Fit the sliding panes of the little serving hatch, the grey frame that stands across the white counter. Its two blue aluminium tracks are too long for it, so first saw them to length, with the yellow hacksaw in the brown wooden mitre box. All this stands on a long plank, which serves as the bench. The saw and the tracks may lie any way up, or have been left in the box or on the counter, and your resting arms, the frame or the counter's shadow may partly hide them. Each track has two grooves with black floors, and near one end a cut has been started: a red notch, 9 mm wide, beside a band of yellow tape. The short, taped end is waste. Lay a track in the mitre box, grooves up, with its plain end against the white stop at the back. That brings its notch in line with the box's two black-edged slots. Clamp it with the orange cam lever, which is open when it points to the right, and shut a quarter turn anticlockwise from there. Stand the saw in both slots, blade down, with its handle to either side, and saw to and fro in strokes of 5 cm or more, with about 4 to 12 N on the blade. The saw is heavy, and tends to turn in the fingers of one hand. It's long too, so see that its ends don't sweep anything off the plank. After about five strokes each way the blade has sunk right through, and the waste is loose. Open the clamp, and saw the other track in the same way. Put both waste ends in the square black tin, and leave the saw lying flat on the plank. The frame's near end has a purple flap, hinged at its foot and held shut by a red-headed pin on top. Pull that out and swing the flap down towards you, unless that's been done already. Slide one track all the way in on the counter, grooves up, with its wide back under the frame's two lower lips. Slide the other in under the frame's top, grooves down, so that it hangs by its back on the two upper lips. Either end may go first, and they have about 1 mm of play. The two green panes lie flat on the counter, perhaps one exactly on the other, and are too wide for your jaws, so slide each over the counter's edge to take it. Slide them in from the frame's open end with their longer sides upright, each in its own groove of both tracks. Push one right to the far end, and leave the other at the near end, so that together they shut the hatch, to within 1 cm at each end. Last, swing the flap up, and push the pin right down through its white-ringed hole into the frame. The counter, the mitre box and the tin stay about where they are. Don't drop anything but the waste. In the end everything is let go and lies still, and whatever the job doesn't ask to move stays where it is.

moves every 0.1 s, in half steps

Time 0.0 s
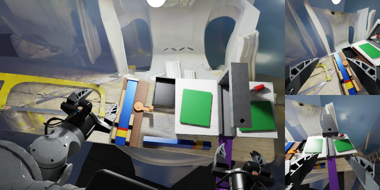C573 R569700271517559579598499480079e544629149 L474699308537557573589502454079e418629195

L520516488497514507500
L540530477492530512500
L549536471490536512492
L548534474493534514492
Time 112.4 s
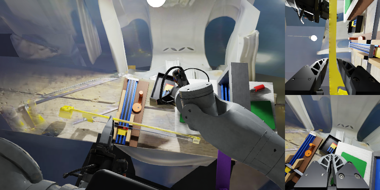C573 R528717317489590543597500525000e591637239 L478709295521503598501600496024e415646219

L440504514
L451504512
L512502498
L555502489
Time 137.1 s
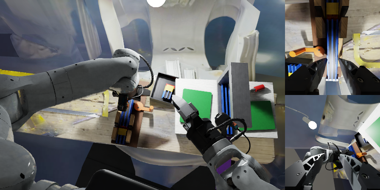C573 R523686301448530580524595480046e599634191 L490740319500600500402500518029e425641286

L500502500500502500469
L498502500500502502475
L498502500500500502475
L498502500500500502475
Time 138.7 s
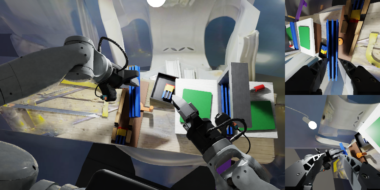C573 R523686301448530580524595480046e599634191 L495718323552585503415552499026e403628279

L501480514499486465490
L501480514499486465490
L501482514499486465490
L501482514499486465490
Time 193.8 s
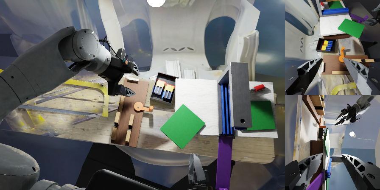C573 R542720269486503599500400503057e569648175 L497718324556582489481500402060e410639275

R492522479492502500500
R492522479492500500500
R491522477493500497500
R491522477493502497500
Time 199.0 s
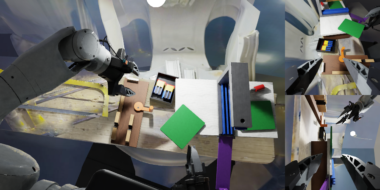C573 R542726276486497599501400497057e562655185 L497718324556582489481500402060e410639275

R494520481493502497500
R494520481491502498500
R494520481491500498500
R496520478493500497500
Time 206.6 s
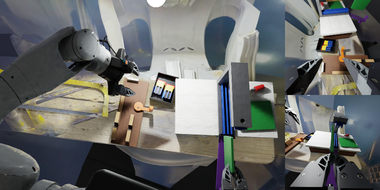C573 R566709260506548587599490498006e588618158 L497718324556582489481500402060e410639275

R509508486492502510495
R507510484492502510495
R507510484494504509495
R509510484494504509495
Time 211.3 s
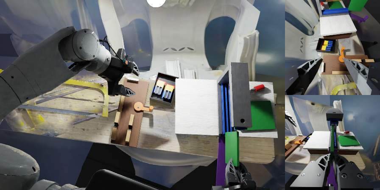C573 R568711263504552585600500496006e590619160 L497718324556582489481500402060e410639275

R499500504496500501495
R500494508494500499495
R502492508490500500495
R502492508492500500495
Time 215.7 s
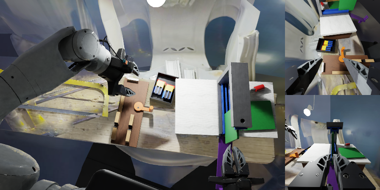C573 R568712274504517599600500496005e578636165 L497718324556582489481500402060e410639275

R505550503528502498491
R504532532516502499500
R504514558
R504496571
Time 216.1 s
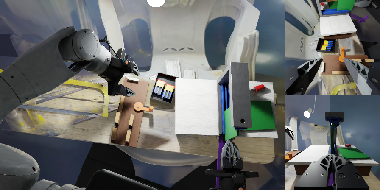C573 R569718281505507600600500495000e572646173 L497718324556582489481500402060e410639275

R504498569
R504496569
R504496569e485524534
R504496569e483524534
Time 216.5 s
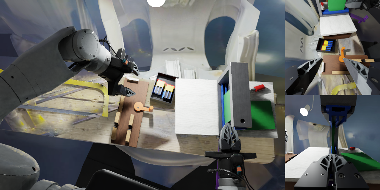C573 R569718294504507600600500496000e571650180 L497718324556582489481500402060e410639275

R508496568
R509494551
R505496534
R501500516
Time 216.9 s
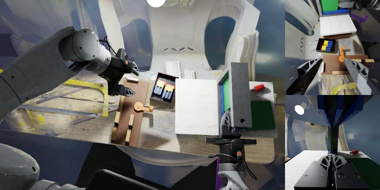C573 R570718303505507600600500495000e569653185 L497718324556582489481500402060e410639275

R499500506
R500496471
R498494441
R501498424
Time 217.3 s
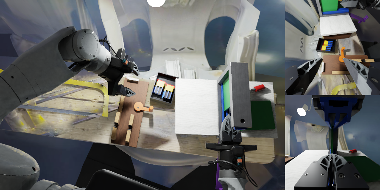C573 R569717296505506600600500495000e570651181 L497718324556582489481500402060e410639275

R501492424
R501486426
R502486428
R502456449
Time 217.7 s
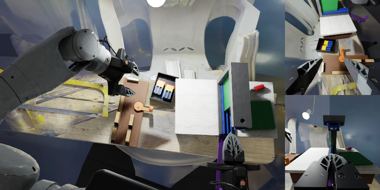C573 R569713283505507600600500495000e572644171 L497718324556582489481500402060e410639275

R504424469e518444439
R503404485e523440444
R502402491
R501440496
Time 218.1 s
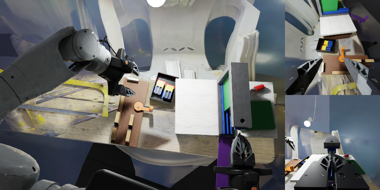C573 R570696280505507600600500495000e576634162 L497718324556582489481500402060e410639275

R500480498
hold
hold
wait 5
R500500510
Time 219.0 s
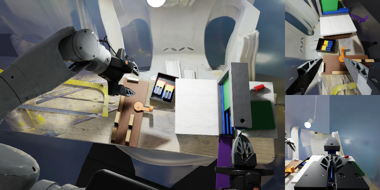C573 R570695280505507600600500495000e577633161 L497718324556582489481500402060e410639275

R501500522
R502496528
R499498527
R497500515
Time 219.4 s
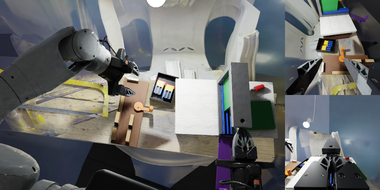C573 R571695285505507600600500495000e577635163 L497718324556582489481500402060e410639275

R497500505
R500500480
R503500454
R533504463498498500514
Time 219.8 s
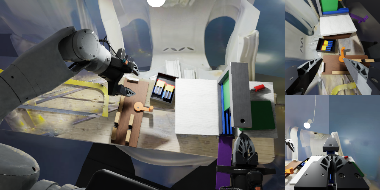C573 R572695280505507600600501495002e579633162 L497718324556582489481500402060e410639275

R560506486496496501506
R573504499
R562508524492490500500
R552512546486484501506
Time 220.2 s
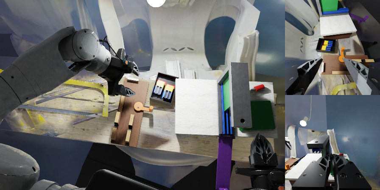C573 R584697281499512599600503500004e588628165 L497718324556582489481500402060e410639275

R549508557487482499507
R544514554484482499512
R546518554479482498509
R538510543485486497500
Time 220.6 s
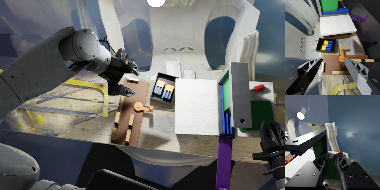C573 R593700292487525596599504513016e597627174 L497718324556582489481500402060e410639275

R539512541481486498509
R539524541473484497508
R545518540472488492512
R537518533469490490509
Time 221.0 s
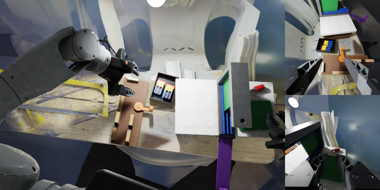C573 R600706298479546586598505521029e602626182 L497718324556582489481500402060e410639275

R526518525467492490512
R523514522467496490508
R512512518467498490510
R508508519469500490507
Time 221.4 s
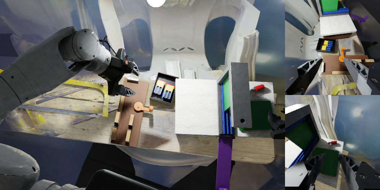C573 R605711300481568571597504522043e605626189 L497718324556582489481500402060e410639275

R502506520470504492508
R499504523470506492505
R493502524470506492505
R493500526472508492500
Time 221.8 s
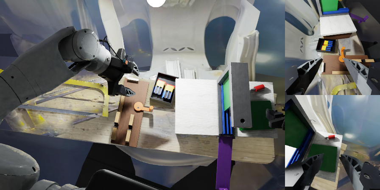C573 R605714302489585552599503515050e605629197 L497718324556582489481500402060e410639275

R490498529474508493500
R487496527478508494500
R493496526483508495500
R495498517492504500500
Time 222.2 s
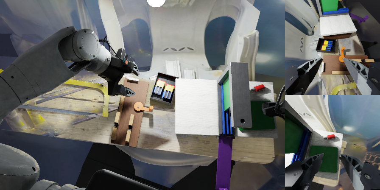C573 R604713306495592538600502509051e603633206 L497718324556582489481500402060e410639275

R497498515493502497500
R496502509487504497500e503496536
R491500516485506497500e519472551
R497498517485506495500
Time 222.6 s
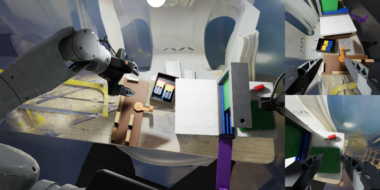C573 R602714307497596529600502505051e605631213 L497718324556582489481500402060e410639275

R506496511491502494500
R507496507
R504500501
hold
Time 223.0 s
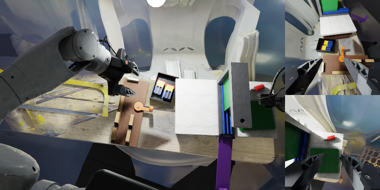C573 R602714309499596527600500504051e606628218 L497718324556582489481500402060e410639275

hold
R497524517
R491546537
R484538532
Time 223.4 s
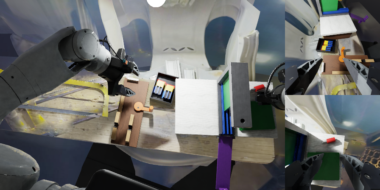C573 R601719312500596526600499504051e604630222 L497718324556582489481500402060e410639275

R488534523500498500500e495496534
R496540519e495494534
R500540510
R499534504
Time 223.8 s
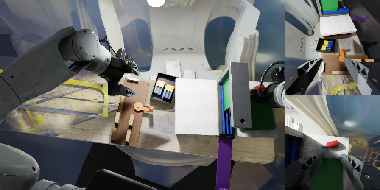C573 R601726315499596527600499505051e603631227 L497718324556582489481500402060e410639275

R498520482
R497506466
R499504453
R498504451e521480465
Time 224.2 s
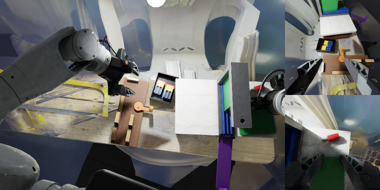C573 R600728310499596527600499504051e604630222 L497718324556582489481500402060e410639275

R498504451e522476467
R500504451
R500472471504496497500
R500440488507494494500
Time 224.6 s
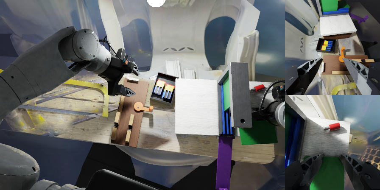C573 R600724302501596528600498506051e608625215 L497718324556582489481500402060e410639275

R505444487518490486500
R509468474527486480500
R502490453524486477494
R500494449521488475494
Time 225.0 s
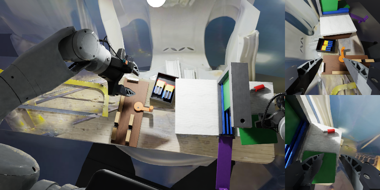C573 R603716298513588546597480512048e612619204 L497718324556582489481500402060e410639275

R492494451521486475493
R492496451521486473500
R488500449519488474495
R486504450517490472500
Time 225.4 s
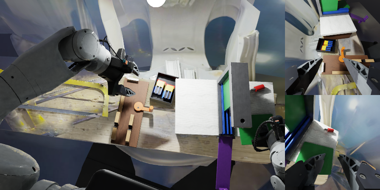C573 R603714291526574562589457514041e612615196 L497718324556582489481500402060e410639275

R484506454517490472495
R481508457517490472500
R481510459514490470495
R479514459514490470500
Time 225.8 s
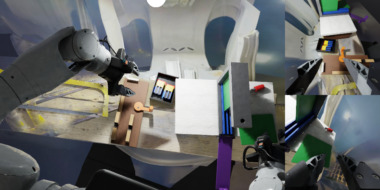C573 R602713284537557574575435513035e610618194 L497718324556582489481500402060e410639275

R484514462514490469495
R484518462512490469500
R485518468512490469500
R486520470510490467500
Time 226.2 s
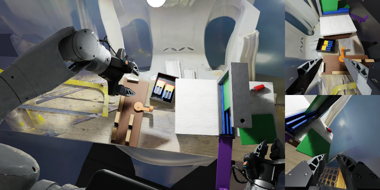C573 R600714278543538582556417509031e606626193 L497718324556582489481500402060e410639275

R489522476509490465500
R489522478509490465500
R492522481507488466495
R492524483507488466495
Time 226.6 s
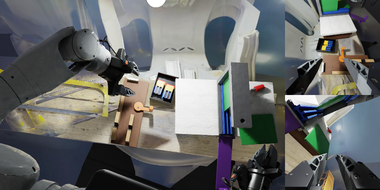C573 R599717274544520588532405505028e600635194 L497718324556582489481500402060e410639275

R498522488508490468500
R496522493505490473500
R497518495503492477500e465530489
R497516496502494481500e465528487
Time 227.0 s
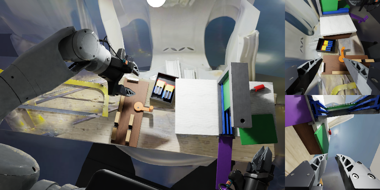C573 R598720274540507591512401503027e593642195 L497718324556582489481500402060e410639275

R504516491502496481500
R503512495504494481500
R502512500503494483500
R498508502500496492500
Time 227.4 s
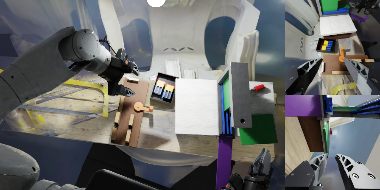C573 R600722272538501592500400501027e588646195 L497718324556582489481500402060e410639275

R498504502e488506492
R496500503e490504490
R499502496
hold
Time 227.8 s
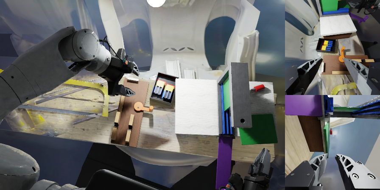C573 R600722273538501593499400501027e587647194 L497718324556582489481500402060e410639275

hold
hold
hold
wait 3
R509514513502502500500
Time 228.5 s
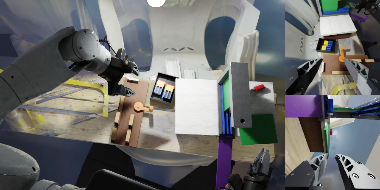C573 R599723273538501593500400501027e586647195 L497718324556582489481500402060e410639275

R515526525
R521518543
R524508548e481516524
R518500537e482512514
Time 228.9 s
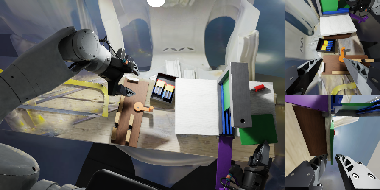C573 R602727281538500593499400500027e582651199 L497718324556582489481500402060e410639275

R514500518
R507502503502502500474
R502502502502500500474
R502500502500500498487
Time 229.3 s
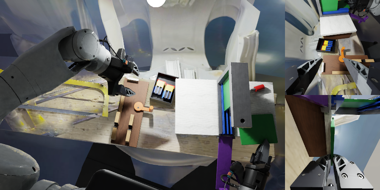C573 R603727281538499592499400499006e581652200 L497718324556582489481500402060e410639275

R503500504
R502500502500500500496
R502500502500500500496
R498474478498500502496
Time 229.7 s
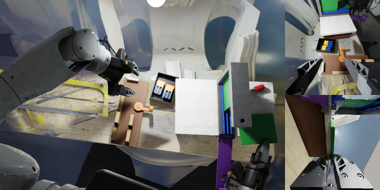C573 R603726281538499592499400500006e582651199 L497718324556582489481500402060e410639275

R493450455499500506496
R480458453498500521496
R463476469497500533495
R457484478496502538496e521466453
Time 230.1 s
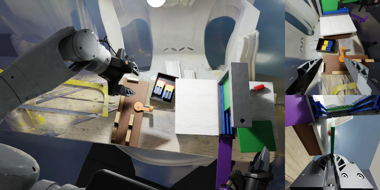C573 R597719274538508592516401502006e591642189 L497718324556582489481500402060e410639275

R461488477496502540495e515468456
R464490475500502539496
R466492474499502537495
R468496474497502537495
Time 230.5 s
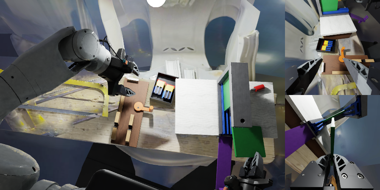C573 R589718269535520591544410503006e593637183 L497718324556582489481500402060e410639275

R468496476499502537496
R471498477499502537495
R473500477499502537495
R477498478501502536496
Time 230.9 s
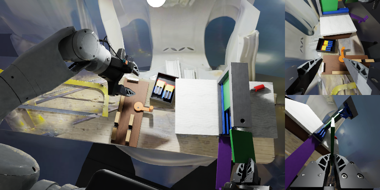C573 R583718265530529591567426502006e596632180 L497718324556582489481500402060e410639275

R478500480501502536495
R478500482501502536495
R478500482501502536495
R481500486503502536495
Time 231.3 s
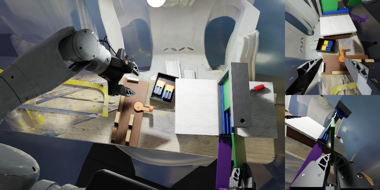C573 R578718262522535591585447499006e598629178 L497718324556582489481500402060e410639275

R483502489503502536495
R484502491503502536496
R486500493503502534496
R493500495500500520495
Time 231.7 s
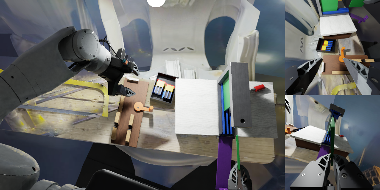C573 R575718261515537592595470497006e600626178 L497718324556582489481500402060e410639275

R493500497502500518495
R490498500503502526495
R492500502502500522495
R495498503502500522495
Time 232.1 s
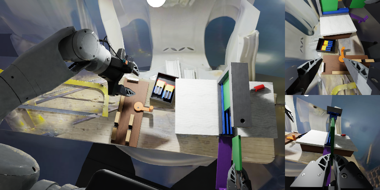C573 R572718261509537592599487496006e600625178 L497718324556582489481500402060e410639275

R495498505503502526496
R497498505504500522495
R500500502502500510495
R506502499
